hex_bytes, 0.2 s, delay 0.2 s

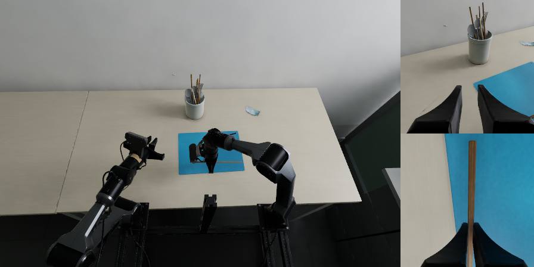R 66 968 418, 1 100 0, -1 0 100, 5. L -175 801 436, 31 42 86, 94 0 -34, 19. Camera 1046, 2 86 51, 100 -2 0

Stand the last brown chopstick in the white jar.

8728C06B77149258F7FFF800800800800800800CF7
